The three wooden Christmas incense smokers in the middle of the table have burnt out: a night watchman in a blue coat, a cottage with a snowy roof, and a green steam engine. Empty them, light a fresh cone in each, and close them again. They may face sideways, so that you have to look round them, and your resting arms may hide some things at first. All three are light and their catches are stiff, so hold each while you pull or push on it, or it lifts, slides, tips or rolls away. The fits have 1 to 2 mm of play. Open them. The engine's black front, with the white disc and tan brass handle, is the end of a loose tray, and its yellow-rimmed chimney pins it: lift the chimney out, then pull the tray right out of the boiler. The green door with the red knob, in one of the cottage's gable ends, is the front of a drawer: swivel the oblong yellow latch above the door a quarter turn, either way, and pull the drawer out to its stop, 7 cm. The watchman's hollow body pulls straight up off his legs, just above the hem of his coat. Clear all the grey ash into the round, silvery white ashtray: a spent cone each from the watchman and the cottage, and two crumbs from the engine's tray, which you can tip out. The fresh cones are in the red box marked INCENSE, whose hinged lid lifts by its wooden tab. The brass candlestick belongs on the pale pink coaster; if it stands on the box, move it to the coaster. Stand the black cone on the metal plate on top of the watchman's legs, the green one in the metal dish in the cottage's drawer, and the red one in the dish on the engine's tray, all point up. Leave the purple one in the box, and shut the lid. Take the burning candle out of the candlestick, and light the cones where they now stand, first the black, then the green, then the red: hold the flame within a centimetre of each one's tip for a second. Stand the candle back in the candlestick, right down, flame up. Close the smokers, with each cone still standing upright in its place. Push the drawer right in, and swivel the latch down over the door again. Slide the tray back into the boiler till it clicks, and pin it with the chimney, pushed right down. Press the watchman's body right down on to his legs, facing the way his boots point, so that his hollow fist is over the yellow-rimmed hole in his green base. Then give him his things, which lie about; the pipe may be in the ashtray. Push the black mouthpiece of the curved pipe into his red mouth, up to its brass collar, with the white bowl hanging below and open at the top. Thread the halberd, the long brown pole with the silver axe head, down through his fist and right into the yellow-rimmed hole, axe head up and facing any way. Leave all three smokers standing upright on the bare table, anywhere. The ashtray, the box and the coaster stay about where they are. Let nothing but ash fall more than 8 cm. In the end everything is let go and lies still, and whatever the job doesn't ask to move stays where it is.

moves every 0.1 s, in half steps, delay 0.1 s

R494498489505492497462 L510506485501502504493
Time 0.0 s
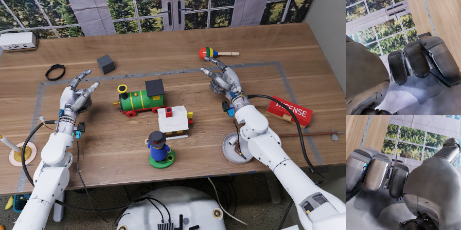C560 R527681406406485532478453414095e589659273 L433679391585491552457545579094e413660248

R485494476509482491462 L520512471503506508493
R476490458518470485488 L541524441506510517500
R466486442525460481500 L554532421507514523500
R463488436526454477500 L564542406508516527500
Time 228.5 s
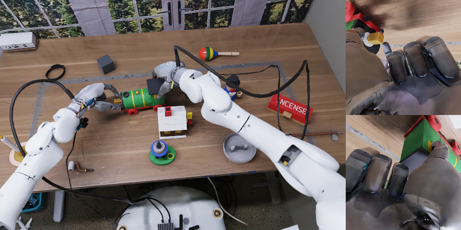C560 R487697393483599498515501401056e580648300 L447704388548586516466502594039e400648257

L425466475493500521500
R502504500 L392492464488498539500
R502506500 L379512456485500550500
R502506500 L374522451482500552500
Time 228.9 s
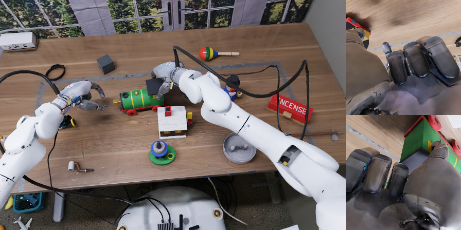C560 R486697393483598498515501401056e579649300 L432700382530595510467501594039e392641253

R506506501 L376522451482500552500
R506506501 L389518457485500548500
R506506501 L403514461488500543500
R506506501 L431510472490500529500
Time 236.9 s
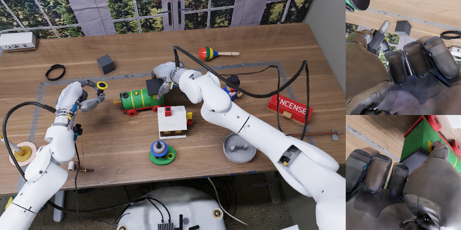C560 R487697393483598498515501401055e579649300 L439684384550568553433493574016e402654239

L583504526527484455490
L571502525522486461490
L549494521516490472490
L534494517513494482490
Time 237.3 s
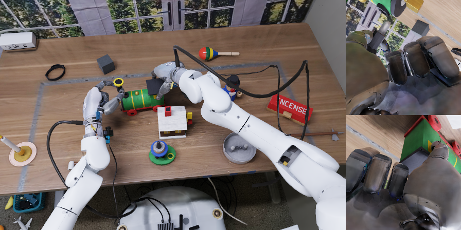C560 R487697393483599498515501401055e579649300 L454685389560541568424502565016e420665241

R500500500 L512492512507496491490
L505492507
R500502500 L499488506
L497488506
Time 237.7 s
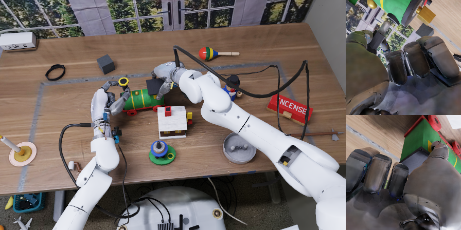C560 R487697393483599498515501401055e579649300 L458685390561535571423504564016e425666242

L497488506
R498502500 L497488504
R500504500 L497488504
R500502500 L497488504
L497488506
L497488506
L497490504
L497492504
L497492504
R500500500 L497492504
L497492504
L497492504
R500498500 L498494502
L498496502
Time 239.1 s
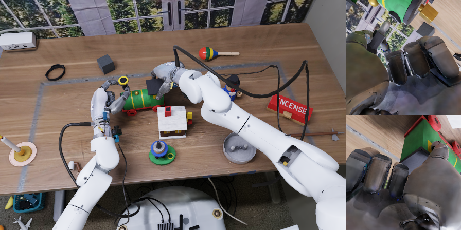C560 R487697393483599498515501401055e579649300 L457685390561535571423504564016e425666243

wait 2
R500498500
L496502499
L494506497
L493510495
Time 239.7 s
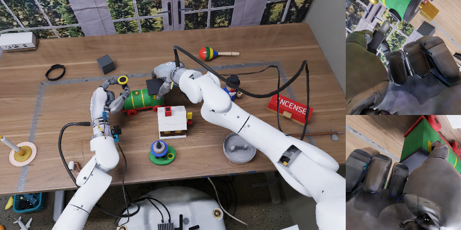C560 R487697393483599498515500401055e579649300 L457684390561534571423503564016e425666243

R500500500 L491514493500500498490
L495512495
R498502500 L496510497
L498504498
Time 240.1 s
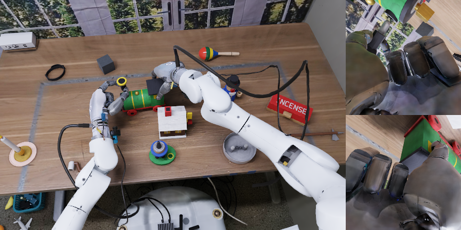C560 R487697393483599498515500401055e579649300 L456685390561533572423504564016e425666242

L498504498
L500504498
R500502500 L500504498
L500504498
L500504498
L500504498
L500504498
L500504498
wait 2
R500500500
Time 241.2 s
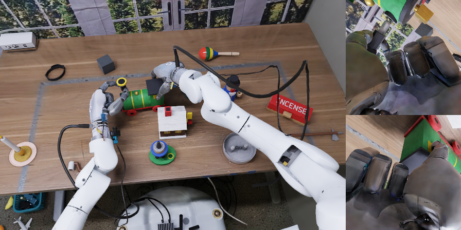C560 R487697393483598498515501401055e579649300 L456686390561533572423504564016e425666242

L500504500
L500510500
R500498500 L500516500
L500516502
R500498500 L499516504
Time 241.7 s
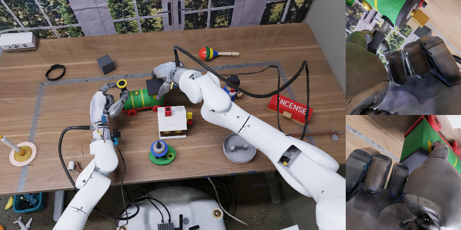C560 R487697393483598498515501401055e579649300 L456688389561533572423504564016e425666243

L500520502
L498524502
R496498497 L496528501
R496498497 L496530501
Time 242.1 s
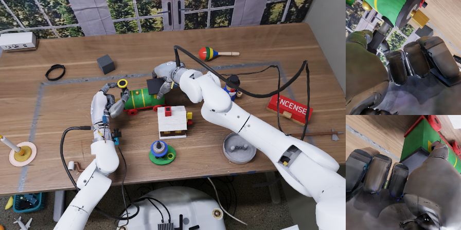C560 R487697393483599498514501401055e579649300 L457688390562531572423503564016e426667244

R496498497 L494534499495498503490
R496498497 L494532497493498503490
R496500497 L494530497492498501490
L496516499
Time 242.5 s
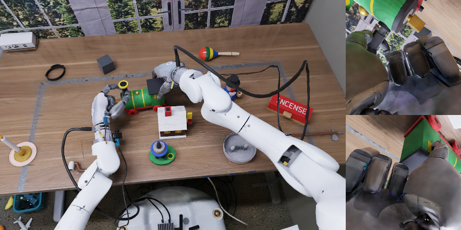C560 R487697393483599498515501401055e579649300 L456691390561533572423503564016e426667244

R500504500 L496510501
R500504500 L496512501
R500504500 L498512502
R500506500 L498514502
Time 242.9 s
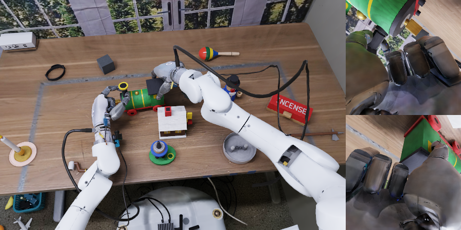C560 R487697393483599498515501401055e579649300 L456692389561533572423504564016e427667244

R500506500 L498512502
R502504500 L498512502
R502502500 L498512502
R500500500 L498514502
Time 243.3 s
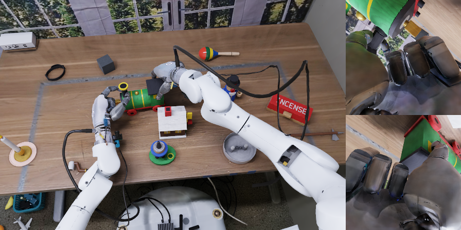C560 R487697393483598498515501401055e579649300 L456693389561532572423503564016e427667245

L498514502
L500500500500500500490
hold
hold
R500502500
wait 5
L500504500
R500500500 L500510500
L500512500
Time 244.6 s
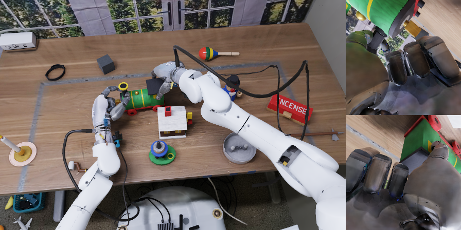C560 R487697393483598498515501401055e579649300 L456693389561532572423503564016e427667245

R502498500 L500516500
L500518500
L500520500
L500522500
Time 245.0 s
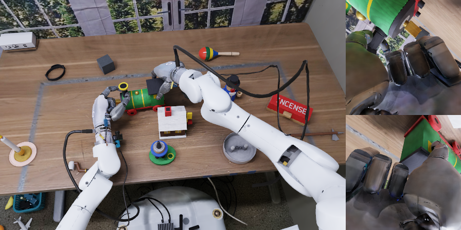C560 R487697393483599498515501401055e579649300 L456693390561530573423502564016e427667246

L498520500
L498522500
R498500498 L498522500
L496522499
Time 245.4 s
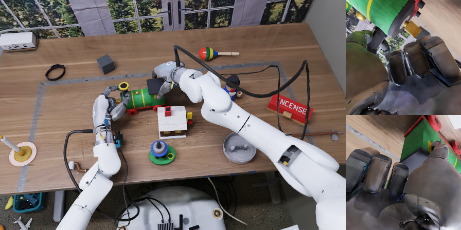C560 R487697393483599498514501401055e579649300 L457693390562530573423502564016e428667246

R498502498 L500500500500500500490
R496502497
R496504497 L500500498
R498504498
R498504498
